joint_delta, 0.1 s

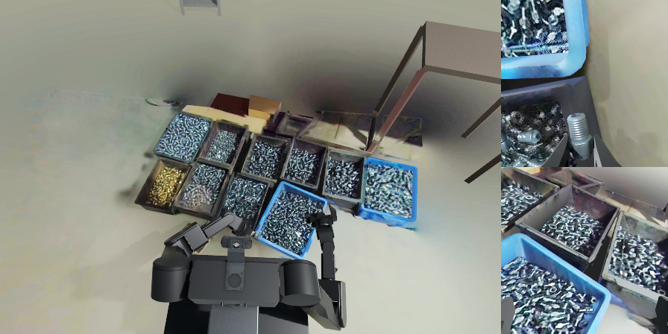R joints 9 28 -12 -104 -14 11 28, 423 -378 336, 93 -1 -36, 9 -96 27, 99. L joints 30 -12 -57 83 -4 -64 -52, 350 -15 178, 18 -24 -96, -83 48 -27, 17. Camera -160 -41 1577, 55 1 -84, 4 -100 1

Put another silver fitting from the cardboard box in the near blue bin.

L523590458428431537516483
